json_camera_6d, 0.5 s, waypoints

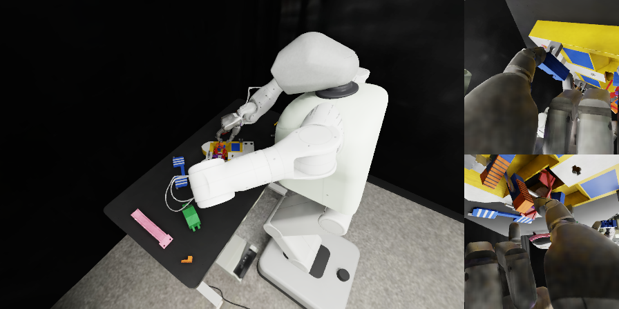R -49 -81 1188, -35 80 50, 93 25 26, 34, tips -48 -74 198, -45 -118 199, -24 -79 96, -4 -83 91, 16 -88 80. L -3 88 1056, 56 31 77, -38 -73 57, 37, tips -46 72 198, -46 119 198, -25 76 100, -5 79 94, 14 83 85. Camera 935, 0 -67 -74
{"right": {"position": [-0.049, -0.081, 1.188], "rotation": [-0.083, -0.552, 0.829, 0.934, 0.246, 0.258], "gripper": 0.034, "thumb": [-0.048, -0.074, 0.198], "index": [-0.045, -0.118, 0.199], "middle": [-0.024, -0.079, 0.096], "ring": [-0.004, -0.083, 0.091], "little": [0.016, -0.088, 0.080]}, "left": {"position": [-0.003, 0.088, 1.056], "rotation": [-0.737, 0.609, 0.293, -0.379, -0.731, 0.567], "gripper": 0.037, "thumb": [-0.046, 0.072, 0.198], "index": [-0.046, 0.119, 0.198], "middle": [-0.025, 0.076, 0.100], "ring": [-0.005, 0.079, 0.094], "little": [0.014, 0.083, 0.085]}}

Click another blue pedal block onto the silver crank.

{"right": {"position": [-0.049, -0.081, 1.187], "rotation": [-0.083, -0.552, 0.830, 0.934, 0.247, 0.258], "gripper": 0.037, "thumb": [-0.048, -0.074, 0.198], "index": [-0.045, -0.117, 0.199], "middle": [-0.024, -0.079, 0.096], "ring": [-0.004, -0.083, 0.091], "little": [0.016, -0.088, 0.080]}, "left": {"position": [-0.057, -0.030, 0.990], "rotation": [-0.393, 0.835, 0.386, -0.780, -0.525, 0.341], "gripper": 0.022, "thumb": [-0.046, 0.072, 0.198], "index": [-0.046, 0.119, 0.198], "middle": [-0.025, 0.076, 0.100], "ring": [-0.005, 0.079, 0.094], "little": [0.014, 0.083, 0.085]}}
